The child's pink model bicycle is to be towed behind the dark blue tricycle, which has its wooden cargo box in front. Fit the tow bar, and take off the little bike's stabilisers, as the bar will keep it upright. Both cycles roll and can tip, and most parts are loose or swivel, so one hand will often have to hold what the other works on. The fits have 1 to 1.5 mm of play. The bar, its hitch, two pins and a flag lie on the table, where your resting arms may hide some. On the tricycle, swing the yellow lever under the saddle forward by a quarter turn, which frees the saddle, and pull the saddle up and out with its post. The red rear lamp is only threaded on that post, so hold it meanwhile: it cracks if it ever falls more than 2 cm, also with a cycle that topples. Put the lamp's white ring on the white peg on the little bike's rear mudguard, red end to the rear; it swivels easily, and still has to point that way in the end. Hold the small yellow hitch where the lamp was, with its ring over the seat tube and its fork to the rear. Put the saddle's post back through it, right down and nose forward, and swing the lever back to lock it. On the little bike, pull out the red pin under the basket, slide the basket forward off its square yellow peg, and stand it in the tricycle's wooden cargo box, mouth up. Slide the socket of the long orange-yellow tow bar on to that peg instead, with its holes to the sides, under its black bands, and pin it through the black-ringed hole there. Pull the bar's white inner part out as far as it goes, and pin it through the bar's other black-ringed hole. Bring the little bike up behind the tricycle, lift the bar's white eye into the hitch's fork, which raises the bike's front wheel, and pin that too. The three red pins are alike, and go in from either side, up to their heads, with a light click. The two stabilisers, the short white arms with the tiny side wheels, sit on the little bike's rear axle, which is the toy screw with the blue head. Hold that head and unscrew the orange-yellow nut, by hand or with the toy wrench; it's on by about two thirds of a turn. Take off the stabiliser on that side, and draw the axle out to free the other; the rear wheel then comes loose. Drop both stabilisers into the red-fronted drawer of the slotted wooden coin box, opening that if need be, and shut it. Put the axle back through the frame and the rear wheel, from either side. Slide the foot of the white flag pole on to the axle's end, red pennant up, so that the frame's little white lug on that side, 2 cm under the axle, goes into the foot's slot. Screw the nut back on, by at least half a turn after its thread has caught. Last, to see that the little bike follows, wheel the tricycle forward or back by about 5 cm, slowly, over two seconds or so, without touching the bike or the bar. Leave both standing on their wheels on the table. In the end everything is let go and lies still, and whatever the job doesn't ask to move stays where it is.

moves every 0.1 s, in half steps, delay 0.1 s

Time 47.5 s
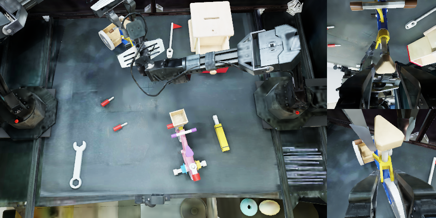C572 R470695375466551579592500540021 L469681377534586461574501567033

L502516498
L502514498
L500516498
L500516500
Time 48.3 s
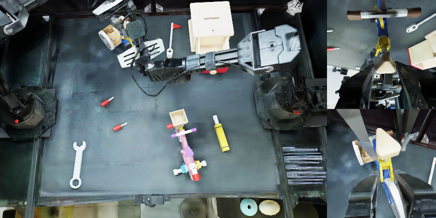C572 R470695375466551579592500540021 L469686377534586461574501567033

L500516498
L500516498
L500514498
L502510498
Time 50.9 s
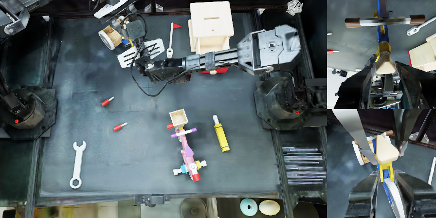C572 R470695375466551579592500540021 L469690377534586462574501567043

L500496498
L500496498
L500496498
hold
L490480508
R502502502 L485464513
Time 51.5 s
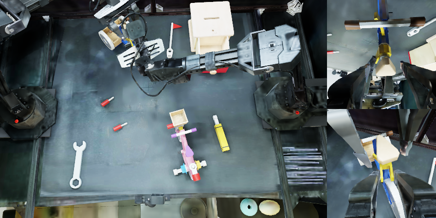C572 R470695375466551579592500540021 L469690377533586461574501567053

L483446521504494494500
L483434531511488488500
L485434531519478479500
L489440527525470473500
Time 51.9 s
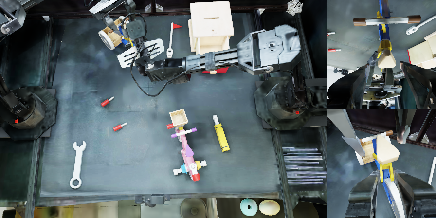C572 R470695375466551579592500540021 L467684379536586464573498568053

L489450522527466469500
L489454520527468469500
L487456519527468469477
L483458517527468471477
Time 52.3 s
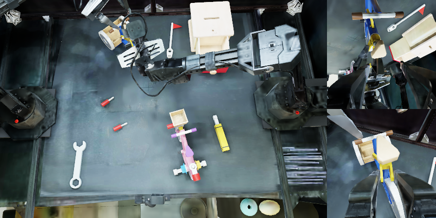C572 R470695375466551579592500540021 L465677382554583485558476578048

L475470511527468471486
L470480505529466471500
L470500495529466473500
L473518485529466475500
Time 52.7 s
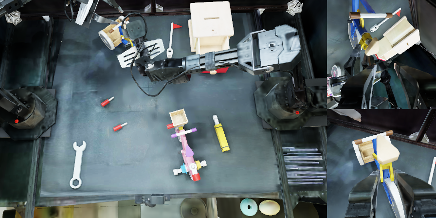C572 R470695375466551579592500540021 L461673383568573509537455581030

L479536477529470477500
L481542475533470478500
L481550475537474484500
L481554477541476488500
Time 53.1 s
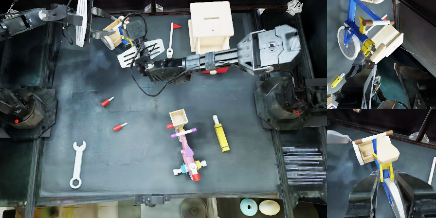C572 R470695375466551579592500540021 L457679378573559535515437576030

L481562479542478492500
L481568481544480496500
L488568489548484500500
L490572494546484506500
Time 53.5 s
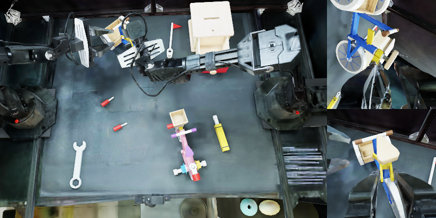C572 R470695375466551579592500540021 L454689374570543557502419559030

L496566508546482510500
L499556518543482512500
L501538516531488511500
L503530518528488509500
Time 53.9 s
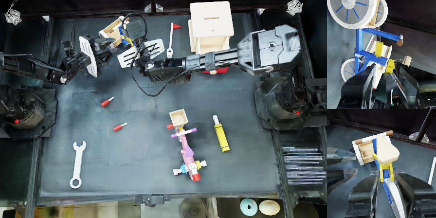C572 R470695375466551579592500540021 L454698375562530572501407537030

L507522520528488507500
L511518519528490505500
L511510515522492505500
L511508513518494503500
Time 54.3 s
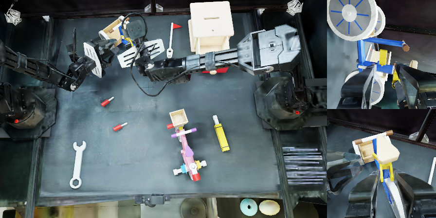C572 R470695375466551579592500540021 L454702378556521580502403524030

L511506515518494503500
L511504515520494501500
L511504515522492501500
L511504515522492501500
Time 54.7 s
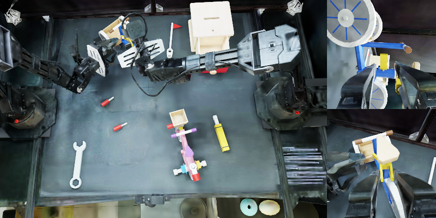C572 R470695375466551579592500540021 L455703381552514584502401514030

L510504506514496503500
L506502502508498502500
hold
L504500500
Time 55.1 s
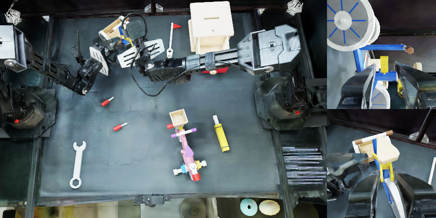C572 R470695375466551579592500540021 L456704382550508586502400508030

L504500500
L504500500
hold
hold
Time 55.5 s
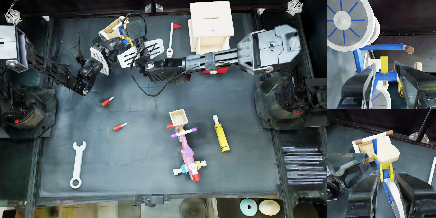C572 R470695375466551579592500540021 L456704382550508586503400507030

hold
hold
L506500508
L509502514
L511500519
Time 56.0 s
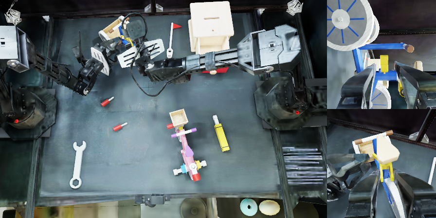C572 R470695375466551579592500540021 L458704382551507586503400506030

L503502518
L503502518
L505502516
L505504520
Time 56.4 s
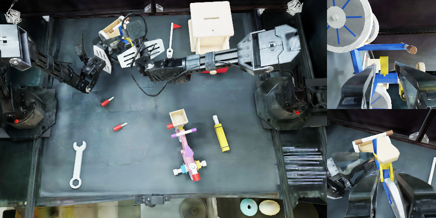C572 R470695375466551579592500540021 L459704384551507586503400506030

L505502520
L501502518
L499500512
L498500508
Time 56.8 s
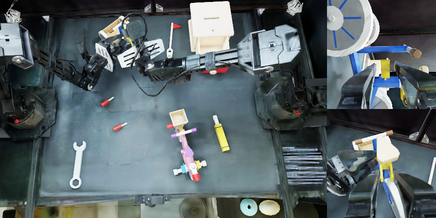C572 R470695375466551579592500540021 L461704386551507586503400506030

L496500508
L498500506
L498500506
L496500506
L498500504
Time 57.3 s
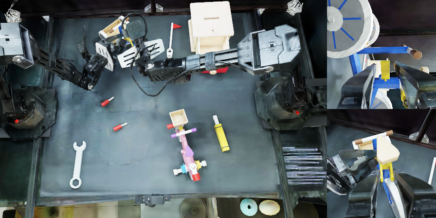C572 R470695375466551579592500540021 L461704387551507586503400507030

hold
hold
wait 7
L500500500500500500495
L500500498502500500495
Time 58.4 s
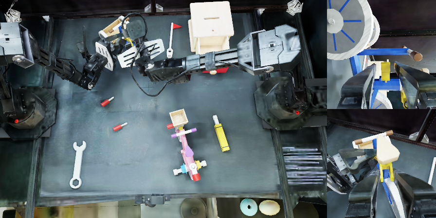C572 R470695375466551579592500540021 L460704387550507586503400507029

L498500500500500500494
L500500498500500500494
L500500498500502500494
L500500498500500500494
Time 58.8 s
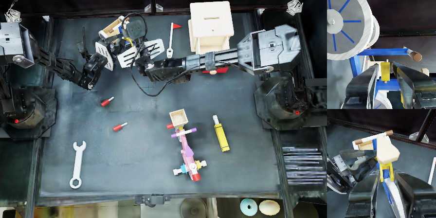C572 R470695375466551579592500540021 L460704387550507586503400507021

L500498500500500500494
L500500500500500500494
L498500500500500500494
L498500500500500500495
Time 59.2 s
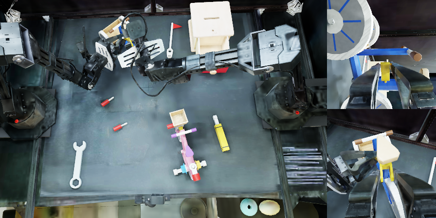C572 R470695375466551579592500540021 L460704387550507586503400507016

L500500500500500500495
L497500488500502500507
L493500480500504500500
L493500470
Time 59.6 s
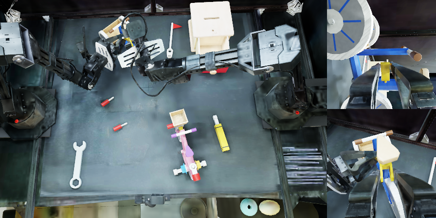C572 R470695375466551578592500540021 L460704387550507586503400506016

L496498464500506498500
R504500506 L500500460500506498500
R506500510 L506500458500508500500
R506500510 L508500466500508500500
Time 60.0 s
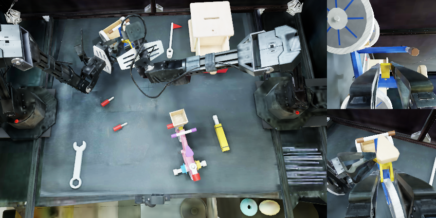C572 R469695374465552578591501541021 L459704384550506586503400506016

R506502510 L516498465500508500500
R506500510 L520500465498508500500
R506500510 L522500461498510500500
R504500508 L524500463500510500500
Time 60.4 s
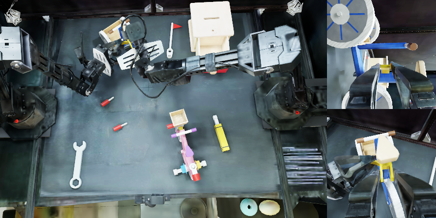C572 R469695374465552578591501541021 L459704381550507586502400506016

R504500508 L528500463500512500500
R504500506 L532500463500512500500
R502500506 L529500469500512500500
R502502504 L529500471500512500500
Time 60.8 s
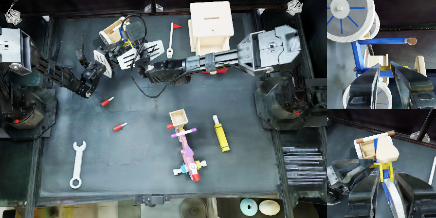C572 R469695374465552578591500540021 L460704380551507586502400506016

L525500471500510500500
L525500473500510500500
L525500473500510500500
L523500475500510500500
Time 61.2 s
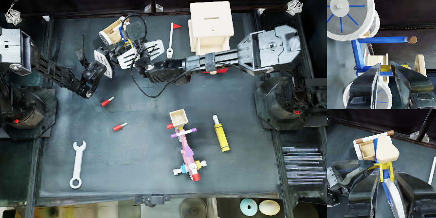C572 R470695375465552578592500540021 L461704379552507585502400506016

L517500481500508500500
L511500486
L509500488
L509500488
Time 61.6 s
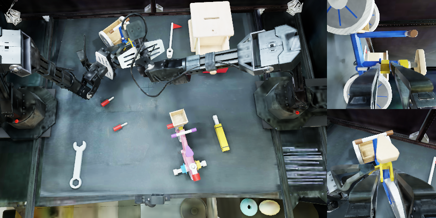C572 R470695375466552579592500540021 L462704378553507584503400506016

L511500488
L504498496500502500490
L498500506
L500500504
hold
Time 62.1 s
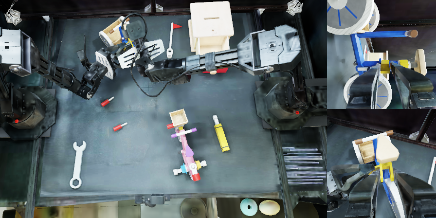C572 R470695375466552579592500540021 L462704378553507584503400506016

R496498496 L500498502500500500515
R496498496 L498500502500500500515
R496498494 L496500504500498500511
R493500484 L487498515500494500500
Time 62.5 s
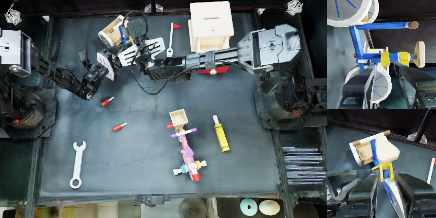C572 R470695377467551579592500539021 L464704376556507582503400506029

R493500480 L487500515500494498500
R493500482 L487500513500494500500
R493500484 L489500512
R495500486500496500518 L486500493
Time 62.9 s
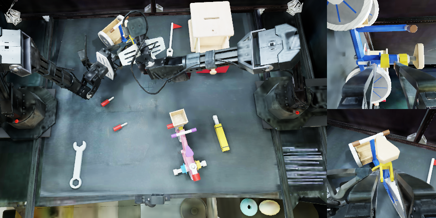C572 R470695377467551579592500539021 L463704377555507583503400506029

R495500488500498500518 L481498479
R503494476500498500515 L478498467
R511484471 L478496461
R520476461498496498495 L476484457
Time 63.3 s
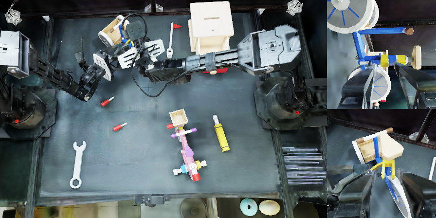C572 R470695374465551579592500540037 L460704375553507584503400506029

R526472455498492496495 L470472457
R532474449498482494500 L468454454
R537480444496474492500 L466444454
R539488444496470492500 L474446447507508512500
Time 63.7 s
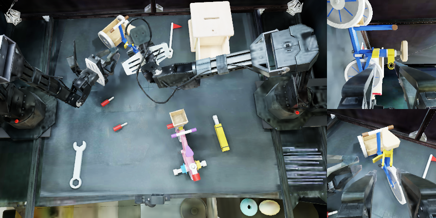C572 R474690365461553575588499547033 L455697368554506584502400506029

R543492444494470490500 L485452439515516521500
R545498442496468490500 L501468432523522527500
R547500442496468490500 L515482431525524529500
R547502442496468490500 L527496427527526531500
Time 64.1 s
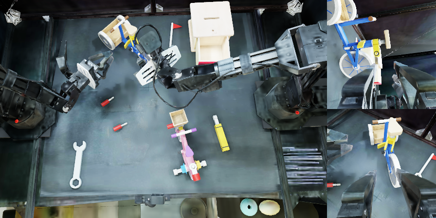C572 R481687355449556566577496563033 L454689358560504580513401495029

R547504444494468490500 L531502429526526533500
R549506442495468488500 L535506430526526533500
R549508444495470488500 L539506428527526531500
R549510444494470490500 L544506426527526529500
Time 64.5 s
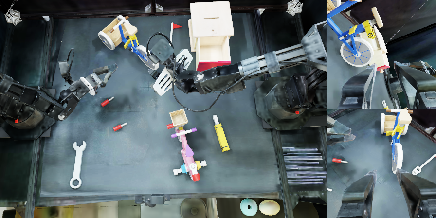C572 R488685345440560553563494577033 L458689347570505571531408475029

R549512444497470488500 L546508426527526529500
R549512444497470488500 L548512426529526531500
R551514444495470488500 L548512426527526529500
R551514442495470488500 L548514426527526529500
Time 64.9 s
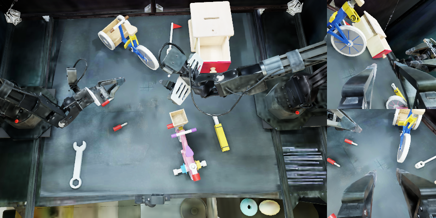C572 R497683335434564540547492588033 L465689336579507561542421456029

R549516442495468488500 L548514426527528529500
R549516440495468488500 L548514426527528531500
R549516442495470488500 L548514426527526531500
R547518442495470486500 L548514426527526531500
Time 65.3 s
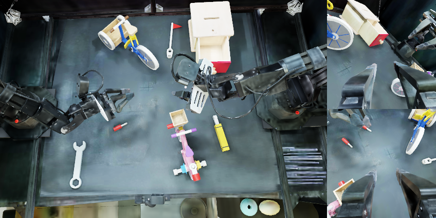C572 R505682325431567526528492596033 L472691325585513551547438437029

R547520440495470486500 L548514426527526529500
R545518438493470488500 L548514426525526529500
R547522438493470486500 L548514426525526529500
R545522438495470486500 L551514428525526529500
